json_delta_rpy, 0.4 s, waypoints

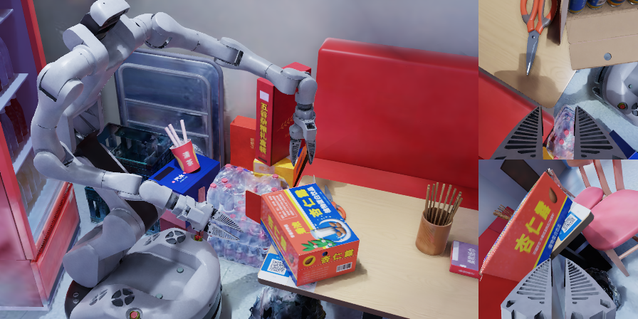R 498 -56 48, 84 28 -46, -16 -68 -71, 23. L 554 403 83, 4 -4 -100, -79 -62 0, 60. Base. Camera 1136 -1324 1329, -37 74 -56, 90 45 0

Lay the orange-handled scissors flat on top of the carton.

{"right": {"position": {"x": -0.1, "y": 0.0, "z": 0.2}, "grip": 0.19}, "left": {"position": {"x": -0.2, "y": 0.1, "z": -0.1}, "rotation": {"roll": 0.0, "pitch": 0.0, "yaw": -0.1}}, "base": {"forward": 18.8, "left": 5.1, "turn_left": -2.2}}
